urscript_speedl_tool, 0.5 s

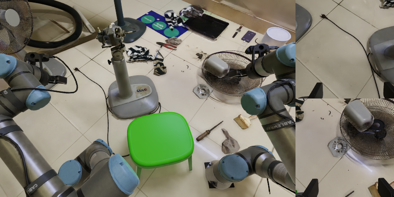R 431 632 528, 0 87 48, 100 -2 4, 87. L -460 631 506, -1 87 49, 100 0 1, 88. Camera 1056, -2 84 54, 100 2 0

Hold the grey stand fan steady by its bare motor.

speedl(in_tool([0.017, -0.126, -0.003, 0.04, 0.24, -0.03]), a=5) # right
rq_move(23) # right
speedl(in_tool([0.061, 0.064, -0.044, -0.23, 0.06, 0.37]), a=5) # left
rq_move(0) # left
